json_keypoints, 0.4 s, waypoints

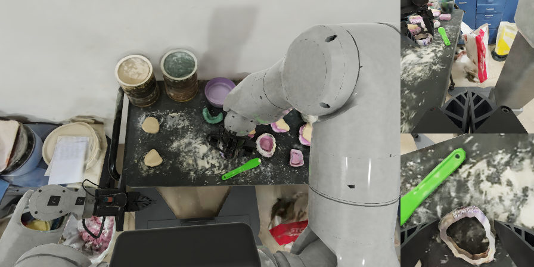R 317 -129 16, -16 6 -98, 35 94 0, 78. L 150 127 79, 0 -82 -57, -100 0 0, 0. Camera 98 -14 784, 35 -2 -94, -6 -100 0
{"right": {"points": [336.8, -135.9, 134.3, 300.5, -174.5, 16.1, 334.3, -82.8, 16.1]}, "left": {"points": [150.3, 225.3, 147.5, 140.2, 127.0, 78.7, 160.2, 126.9, 78.7]}}

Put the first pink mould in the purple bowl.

{"right": {"points": [336.9, -136.7, 157.7, 300.1, -176.2, 39.5, 334.6, -82.6, 39.6]}, "left": {"points": [150.4, 225.0, 147.4, 140.2, 126.7, 78.6, 160.2, 126.7, 78.6]}}
